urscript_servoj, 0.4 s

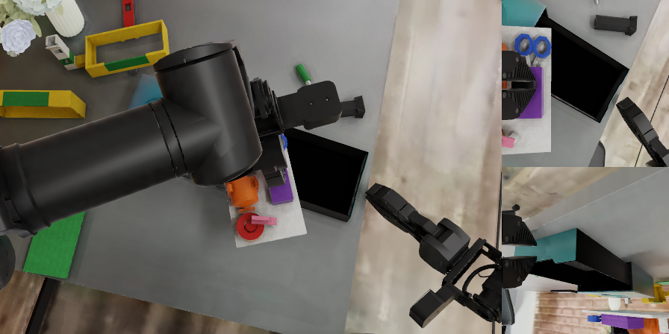R joints -10 -79 64 -125 36 19 -15, 402 -172 33, 77 54 -34, 28 19 94, 13. L joints 70 154 78 -101 70 68 -34, 433 13 151, 2 -19 -98, -100 -8 -1, 8. Camera 197 81 901, 31 -4 -95, -12 -99 0
servoj([-0.1695, -1.3707, 1.1185, -2.1816, 0.6209, 0.3314, -0.2632]) # right
rq_move(224) # right
servoj([1.2203, 2.6835, 1.3643, -1.7589, 1.2252, 1.1927, -0.5927]) # left
rq_move(236) # left

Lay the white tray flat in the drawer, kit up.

rq_move(228) # right
servoj([1.3759, 2.8220, 1.5415, -1.3779, 2.0581, 1.3707, 0.3768]) # left
rq_move(255) # left
